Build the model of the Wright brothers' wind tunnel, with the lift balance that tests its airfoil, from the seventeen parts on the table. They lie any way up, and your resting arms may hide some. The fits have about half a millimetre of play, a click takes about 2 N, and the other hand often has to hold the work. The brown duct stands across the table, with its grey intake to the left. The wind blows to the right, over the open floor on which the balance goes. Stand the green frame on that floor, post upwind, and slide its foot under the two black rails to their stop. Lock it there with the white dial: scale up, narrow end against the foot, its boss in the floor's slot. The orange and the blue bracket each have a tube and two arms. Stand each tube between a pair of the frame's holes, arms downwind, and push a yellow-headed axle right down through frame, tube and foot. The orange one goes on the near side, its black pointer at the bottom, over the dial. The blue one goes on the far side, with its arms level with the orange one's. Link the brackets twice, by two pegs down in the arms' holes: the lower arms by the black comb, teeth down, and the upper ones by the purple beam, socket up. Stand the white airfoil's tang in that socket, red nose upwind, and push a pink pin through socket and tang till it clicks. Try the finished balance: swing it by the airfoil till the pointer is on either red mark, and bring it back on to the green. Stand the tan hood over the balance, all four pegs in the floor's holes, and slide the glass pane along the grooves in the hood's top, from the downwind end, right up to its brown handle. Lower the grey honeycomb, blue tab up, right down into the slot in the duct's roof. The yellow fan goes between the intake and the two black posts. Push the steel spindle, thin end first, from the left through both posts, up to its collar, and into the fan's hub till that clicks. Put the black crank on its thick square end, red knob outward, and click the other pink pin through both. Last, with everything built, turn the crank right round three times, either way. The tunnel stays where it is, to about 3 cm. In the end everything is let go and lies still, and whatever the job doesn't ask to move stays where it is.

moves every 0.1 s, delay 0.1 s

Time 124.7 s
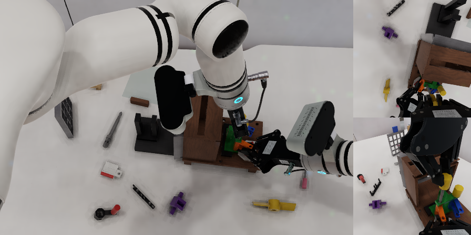C563 R536680326439570536551500586009e609601253 L531659328526596508485495599014e468561292

L499508500
L499507500
L499507500
L499508500
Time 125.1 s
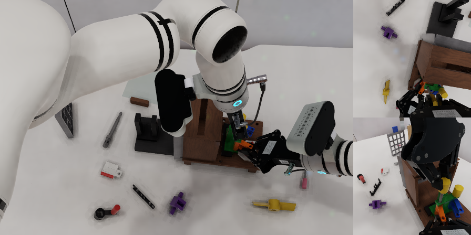C563 R536680326439570536551500586009e609601253 L531661328526596508485495599014e469563291

L499507500
L499507500
L499508500
L499507500
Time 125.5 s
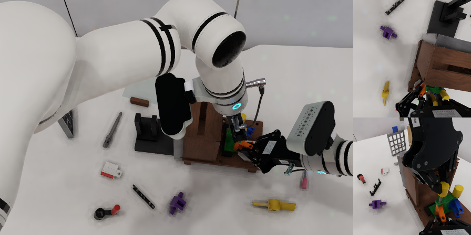C563 R536680326439570536551500586009e609601253 L531663328526596508485495599014e470564291

L499507500
L499508500e499510499
L499507500e499510499
L499508500
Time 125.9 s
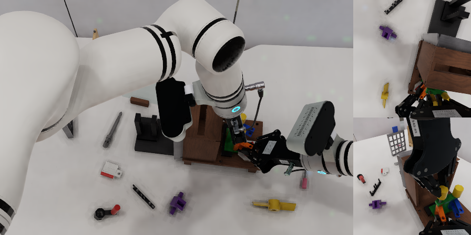C563 R536680326439570536551500586009e609601253 L531666328526596508485495599014e470567291

L499508500
L499508500
L499507500
L499507500
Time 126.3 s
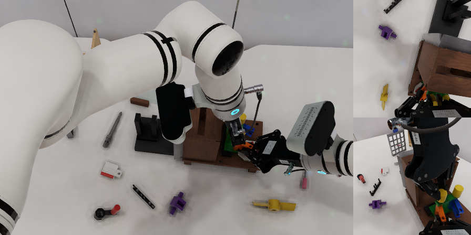C563 R536680326439570536551500586009e609601253 L531668328526596508485496599014e470569290

L499507500
L499507500
L499505500
L499503500
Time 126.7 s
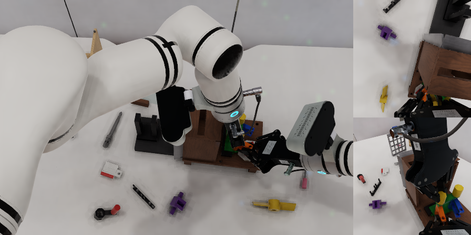C563 R536680326439570536551500586009e609601253 L531669328526596508485496599014e471570290

L499502500
L499502500
L499502500
L499502500
L499502500
L499502500
L499501500500500500514
L499500501500500500509
R500500500500500500514 L499500500500500500505
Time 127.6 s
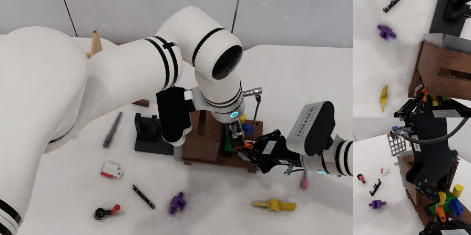C563 R536680326439570536551500586009e609601253 L531669328526596508485495599023e471570290

R500500500500500500509
R500500500500500500505
L499500502
hold
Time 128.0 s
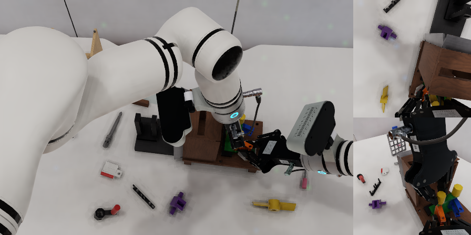C563 R536680326439570536551500586017e610601253 L531669328526596508486495599022e470570290

hold
R511496493 L497488499
R522492487 L493476498
R533484481496507496500 L486462499501507501500
